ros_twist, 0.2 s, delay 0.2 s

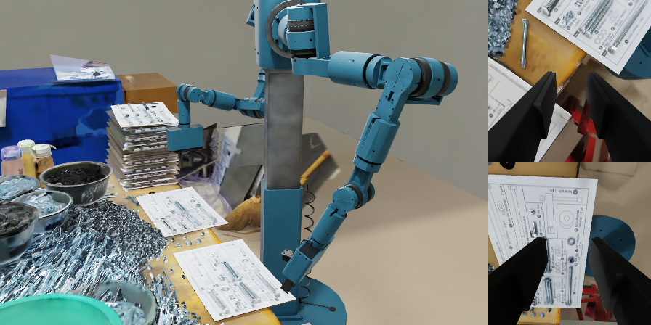R 362 -173 152, 0 0 -100, -91 -40 0, 36. L 73 667 126, 36 -25 -90, -58 -82 0, 26. Base. Camera 270 1795 873, -7 -94 -34, -100 7 0

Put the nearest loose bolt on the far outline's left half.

right_twist: {linear: {x: 0.000, y: 0.000, z: 0.000}, angular: {x: 0.00, y: 0.00, z: 0.00}}
right_gripper: {position: 0.035}
left_twist: {linear: {x: 0.000, y: 0.000, z: 0.000}, angular: {x: 0.00, y: 0.00, z: 0.00}}
left_gripper: {position: 0.024}
cmd_vel: {linear: {x: 0.049, y: 0.011}, angular: {z: -0.02}}
